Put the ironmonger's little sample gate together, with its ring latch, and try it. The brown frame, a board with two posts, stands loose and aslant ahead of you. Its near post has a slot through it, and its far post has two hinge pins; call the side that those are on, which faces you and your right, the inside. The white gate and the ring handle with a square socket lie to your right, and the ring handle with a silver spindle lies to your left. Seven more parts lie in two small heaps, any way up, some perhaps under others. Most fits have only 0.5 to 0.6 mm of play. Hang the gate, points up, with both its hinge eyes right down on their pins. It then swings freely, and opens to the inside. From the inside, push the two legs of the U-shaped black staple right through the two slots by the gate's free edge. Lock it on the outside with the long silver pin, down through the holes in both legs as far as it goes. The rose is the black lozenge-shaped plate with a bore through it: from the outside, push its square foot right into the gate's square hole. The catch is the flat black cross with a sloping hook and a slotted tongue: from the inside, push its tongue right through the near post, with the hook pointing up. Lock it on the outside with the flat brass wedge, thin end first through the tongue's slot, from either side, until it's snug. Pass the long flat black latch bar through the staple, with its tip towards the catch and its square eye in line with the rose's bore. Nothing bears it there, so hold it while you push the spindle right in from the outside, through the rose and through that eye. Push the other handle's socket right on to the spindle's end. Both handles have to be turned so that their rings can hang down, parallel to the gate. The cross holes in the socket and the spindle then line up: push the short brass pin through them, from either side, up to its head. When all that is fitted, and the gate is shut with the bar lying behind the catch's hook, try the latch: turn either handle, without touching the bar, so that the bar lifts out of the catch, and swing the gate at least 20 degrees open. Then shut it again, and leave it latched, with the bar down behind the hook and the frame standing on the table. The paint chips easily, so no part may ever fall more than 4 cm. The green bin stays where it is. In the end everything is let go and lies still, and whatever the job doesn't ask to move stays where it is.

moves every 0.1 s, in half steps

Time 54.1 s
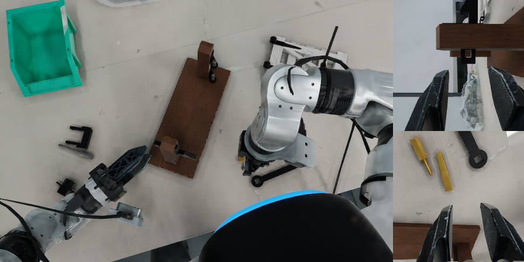C574 R526651281492599492488491401026e566601290 L482642286577498564502600501034e441604229

R495514530522466484500
R494516525519474487500e464486508
R499512518513486491500
R501506511507494496500
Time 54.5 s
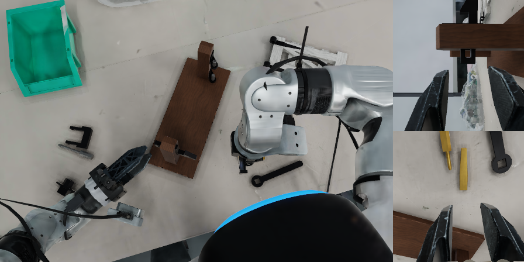C574 R525653284499600500503500400026e560600291 L482642286577498564502600501034e441604229

R501502504
hold
hold
hold
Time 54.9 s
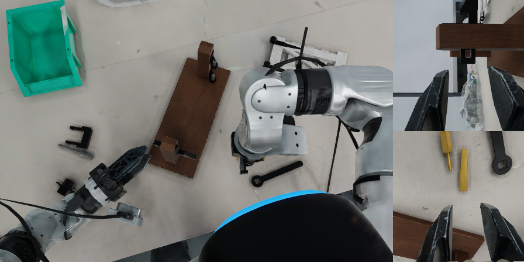C574 R525653284499600501503501400026e560600291 L482642286577498564502600501034e441604229

hold
R499506502
R499512502
R498516499
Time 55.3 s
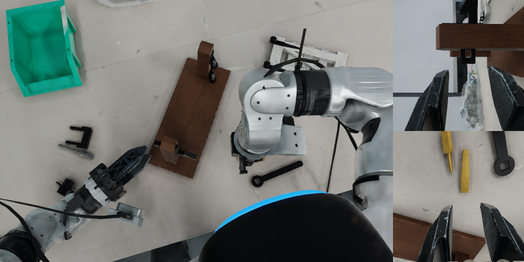C574 R525654284499600501503501400026e559601291 L482642286577498564502600501034e441604229

R498514501
R500508500
R499504502e502490501
Re501488502
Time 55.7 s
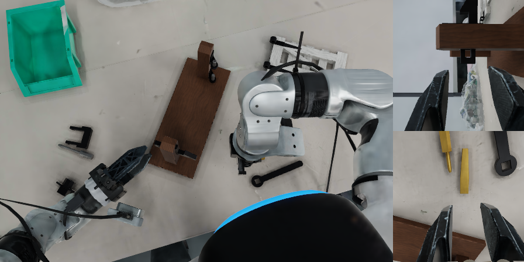C574 R524655284499600501503501400026e559601291 L482642286577498564502600501034e441604229

hold
hold
hold
hold
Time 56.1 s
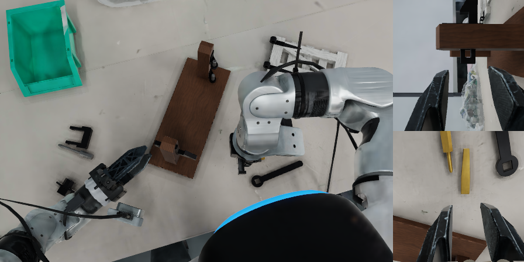C574 R524656284499600501503501400026e559600291 L482642286577498564502600501034e441604229

hold
hold
R503490497492506493500 L490502491
R504482493485512487500 L482502482498502499500
R508466486470520476500 L494502494
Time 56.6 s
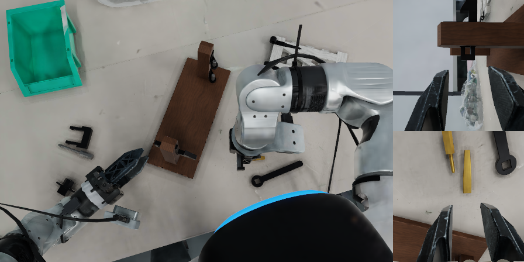C574 R525653285504600497499497400026e557597292 L481642285577498564502600500034e441604228

R511458478459524469500 L512502508
R500476492480508469500 L514502510
R490500505506490475500 L508498509
R489524507515482486500 L503496505
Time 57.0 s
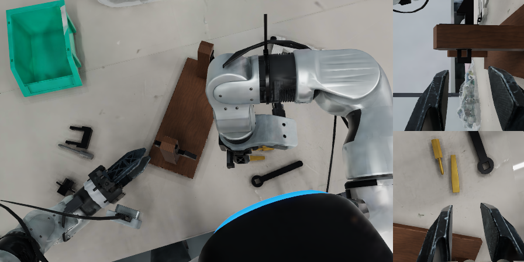C574 R523650283520597489497489401026e547589292 L482643285577499563502600499034e441604229

R492530512519484493500 L503496505
R499534510513490498500e482492497 L503496505
R503532503506494500500e489490497 L503496505
R505522504 L501496504
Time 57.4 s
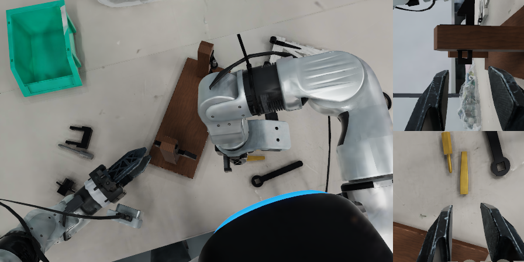C574 R523655285521598497503496400026e544588291 L482643286578499563502600499034e441604229

R502512501 L501498502
hold
hold
hold
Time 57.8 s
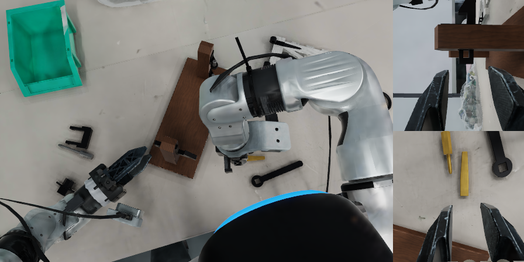C574 R523656285521598497503496400026e544589291 L482642286577499563502600500034e441604229

hold
R504518501 L510500509
R506534500499500498500 L518500516
R506540500 L523498520
R506534502 L521496519
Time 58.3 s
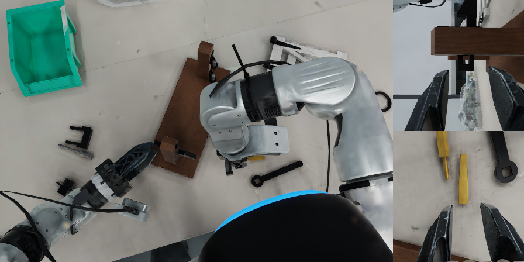C574 R524661284522597496504495400026e543592291 L485643288578499563502600499034e441605231

R505524504e494498498 L518496516
R504520501e492492498 L515498513
R504514501 L508498509502500499466
R504510499 L505498506502500499466
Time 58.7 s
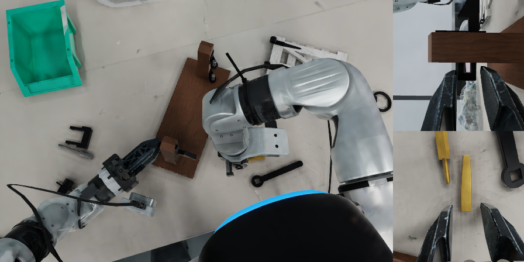C574 R525664284522597496503495400026e543592291 L488642290578498563502600500018e442606232

R502504501 L501498502502500501481
L499500502500500500485
R502504501500500500474 L500500500500500500485
R502504501500500500474 L499500502500500500485
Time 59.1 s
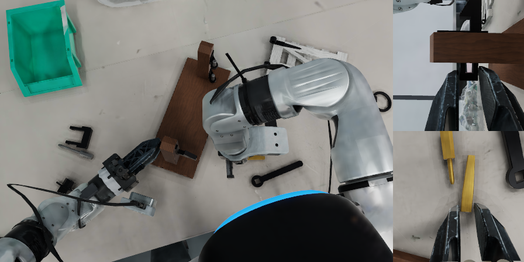C574 R525664285522598498504497400012e543592291 L488642290578498563503600500016e442606232

R502502494498500499488e494492498
R502502494496500499491e494490498
R502502494496500499491
R502502494498502499491
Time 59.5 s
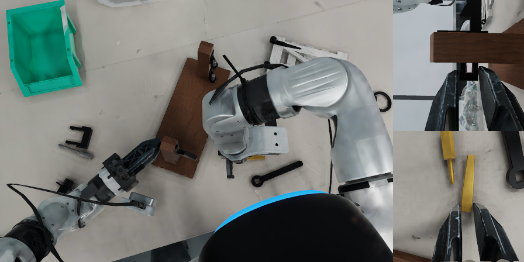C574 R525664285522598498504497400011e542591291 L488642290578498563503600500016e442606232

R501498496
R502492494
R502484494
R501480498
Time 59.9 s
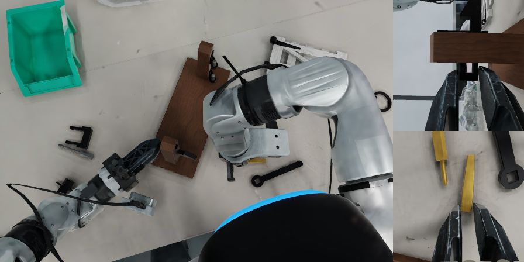C574 R525664284522597496503495400011e542591291 L488642290578498563503600500016e442606232

R498476506
R498476506
R498476506
R499476504
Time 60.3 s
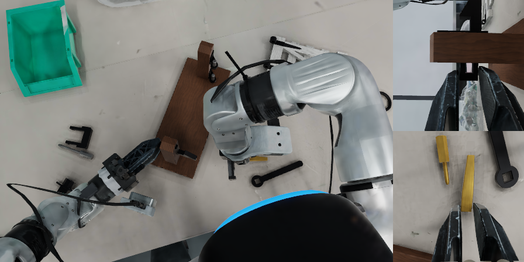C574 R525661284522597496503495400011e543588291 L488642290578498563503600500016e442606232

R497480503
R497486503
R496490505e495482496
R496492507e497484497
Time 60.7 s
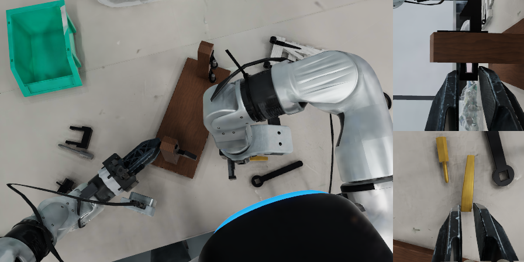C574 R525659284522597496503495400011e542587291 L488642290578498563503600500016e442606232

R498494506
R499496502
R499496504
R499496504
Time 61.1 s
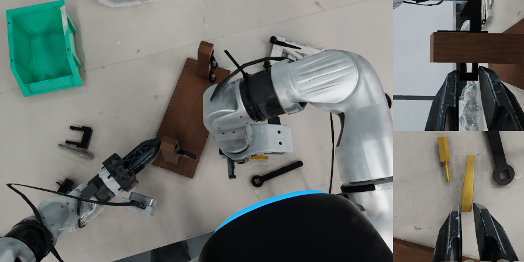C574 R525659284522597496503495400011e542586291 L488642290578498563503600500016e442606232

R499498504
hold
hold
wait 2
R498490508503506505491
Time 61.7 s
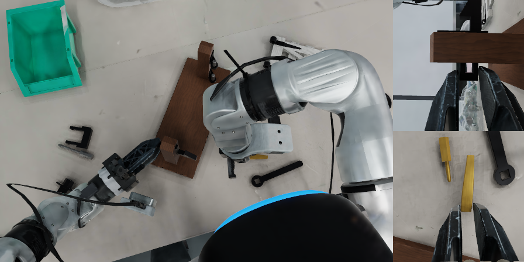C574 R525658285522598497503496400011e543585291 L488642290578498563503600500016e442606232

R493482515505512510491
R488474526510526522491
R481474536514536531491
R476470545517548541491
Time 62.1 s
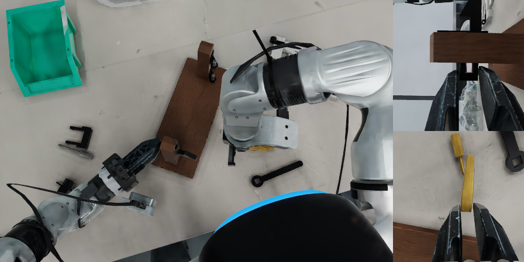C574 R524654290509600501486502401011e550582291 L488642290578498563503600500016e442606232

R470466551520554546491
R467462555523558549491
R467462555523558549491
R465464552522560546491
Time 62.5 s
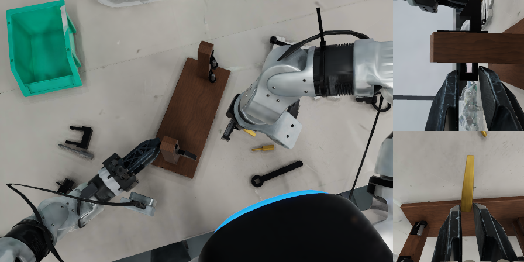C574 R521648301485597517451507413011e563580290 L488642290578498563503600500016e442606232

R463464554520562546491
R457464552515568540491
R455462551512574537491
R448468541498578527491e479526513
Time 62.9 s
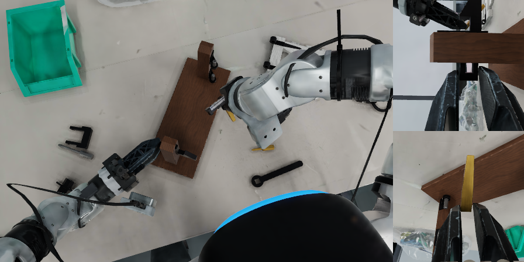C574 R515643309475591534419500441011e566582289 L488642290578498563503600500016e442606232

R441474528486578519491e457528516
R438480512471574506491
R442484505461572497491
R444492491448566491491
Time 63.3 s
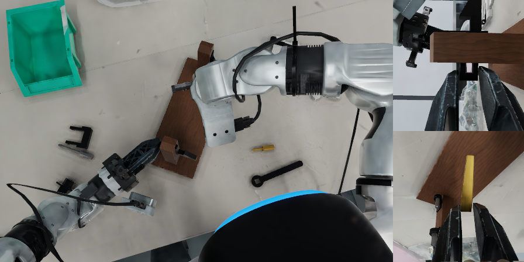C574 R504642310489596526402495479011e553586291 L488642290578498563503600500016e442606232

R445494488445564488491
R451494483449554489491
R457492485455548490491
R468490488466538494491
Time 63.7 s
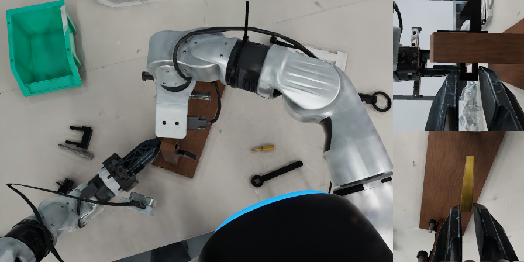C574 R495643306503600500401503510011e536590289 L488642290578498563503600500016e442606232

R474494488471530498491
R488496486484520499491
R491496481491510502491
R496496484496504501491
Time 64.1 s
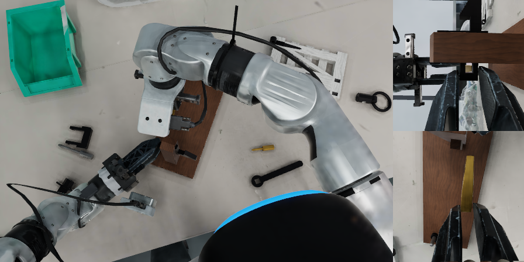C574 R493642303504599490402506519011e531592287 L488642290578498563503600500016e442606232

R497496491e500488500
R496496499e498488499
hold
hold
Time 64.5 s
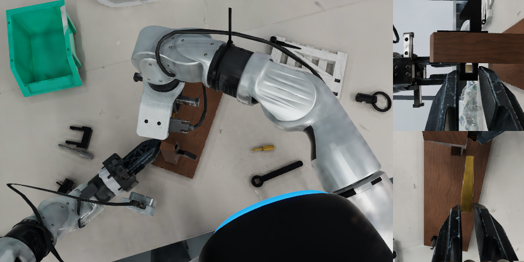C574 R492643303505599489402507520011e531591287 L488642290578498563503600500016e442606232

R498496501
R498496501
R498496501
hold
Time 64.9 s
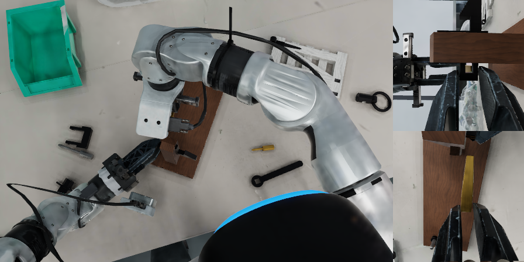C574 R492642303504599489402506520011e531591287 L488642290578498563503600500016e442606232

hold
hold
hold
R501500496
R500500492498500499491
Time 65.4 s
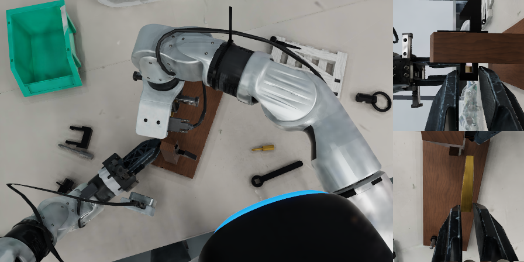C574 R492642302504599489402506520011e531591287 L488642290578498563503600500016e442606232

R499500489
R500500494
R500500492
R500500492
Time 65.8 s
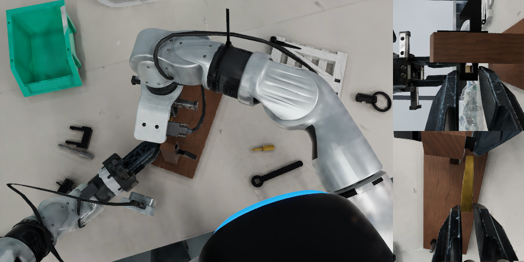C574 R491642301504599488402506520011e531590287 L488642290578498563503600500016e442606232

R500500494e501484498
Re497484497
R503502497
R504506495
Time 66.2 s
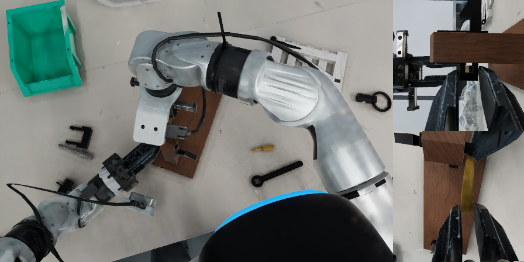C574 R491642300504599488402506520011e531588287 L488642290578498563503600500016e442606232

R501504496
R501502498
R503502497
R503502497
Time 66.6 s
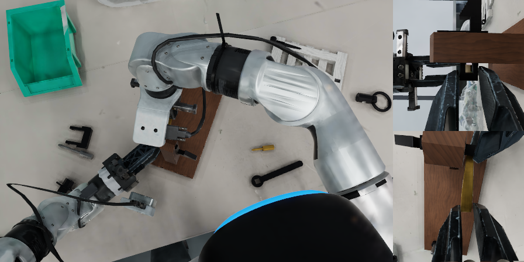C574 R491642300504599489402506520011e531588287 L488642290578498563503600500016e442606232

R501500496
R501498496500500500491
R499498496e494486494
R497500497e490488493
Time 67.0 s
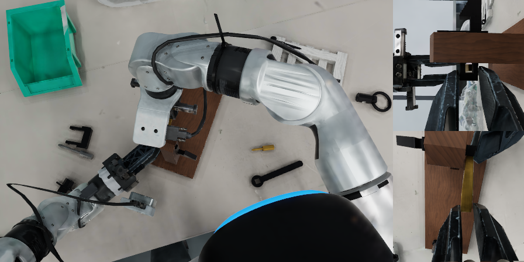C574 R491641299504599489402506521011e531586286 L488642290578498563503600500016e442606232

R497506497498498499491
R497510497
R499508496496500501491
R504508493
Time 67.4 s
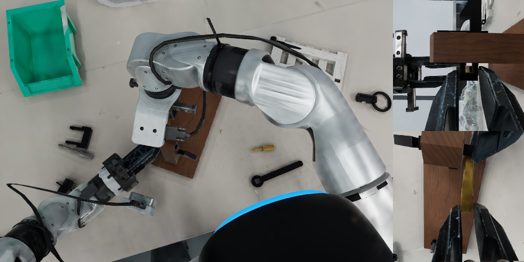C574 R491642300504599489402506520011e530586286 L488642290578498563503600500016e442606232

R505506491
R505502491498502499491
R501502490
R497502491498498499491
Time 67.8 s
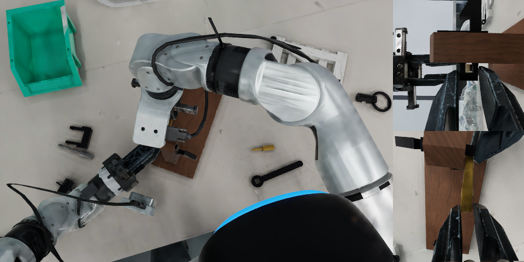C574 R492642299504599490403506522011e531585286 L488642290578498563503600500016e442606232

R497502491
R497502491
R497504491
R498504491
R498502491
R498502491
R498502493
R497502495
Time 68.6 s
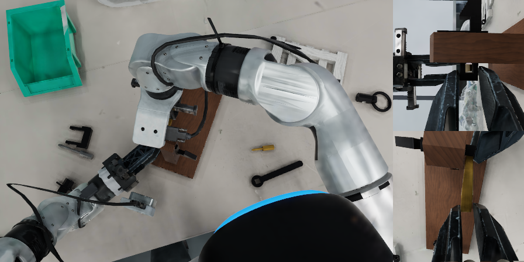C574 R491642299504599490403506522011e531585286 L488642290578498563503600500016e442606232

R497502495
R498502493
R497502495
R499502496
R499500498
R499502496
R499500496
R497500495
R497502495
R499500496
R499500498
R497502495
R500502500501500498491
R501504504502502499491
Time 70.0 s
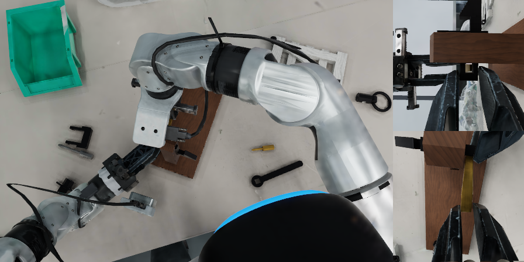C574 R491642299504599489403506522010e531585286 L488642290578498563503600500016e442606232

R501504504
R503504505
R503504505
R501504502
R501504502
R502504501
R500502500
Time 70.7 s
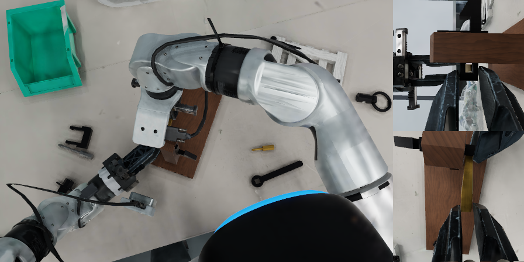C574 R491642299504599489403506523010e531585286 L488642290578498563503600500016e442606232

R501502498
R501500498
R501498496e495486494
R499500498e492488493
